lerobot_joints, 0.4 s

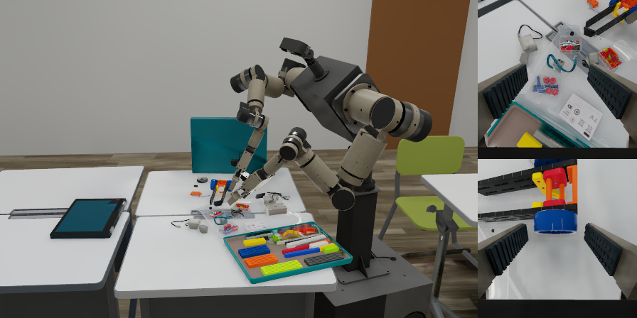R joints -118 -119 -49 63 -64 60 110, 399 -113 45, 36 -21 -91, -50 -87 0, 64. L joints -151 -100 115 -113 -22 98 22, 487 186 125, 35 -59 -73, -86 -51 0, 67. Camera 993 1618 833, -32 -88 -34, -94 34 0
{"right_j1.pos": -118.2, "right_j2.pos": -118.6, "right_j3.pos": -48.9, "right_j4.pos": 62.9, "right_j5.pos": -64.3, "right_j6.pos": 59.7, "right_j7.pos": 109.7, "right_grip.pos": 85, "left_j1.pos": -151.4, "left_j2.pos": -100.1, "left_j3.pos": 114.7, "left_j4.pos": -113.3, "left_j5.pos": -22.2, "left_j6.pos": 97.9, "left_j7.pos": 21.8, "left_grip.pos": 88}

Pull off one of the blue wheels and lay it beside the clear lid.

{"right_j1.pos": -120.4, "right_j2.pos": -117.8, "right_j3.pos": -47.6, "right_j4.pos": 61.9, "right_j5.pos": -66.9, "right_j6.pos": 61.0, "right_j7.pos": 109.7, "right_grip.pos": 56, "left_j1.pos": -151.4, "left_j2.pos": -100.1, "left_j3.pos": 114.7, "left_j4.pos": -113.3, "left_j5.pos": -22.2, "left_j6.pos": 97.9, "left_j7.pos": 21.8, "left_grip.pos": 88}
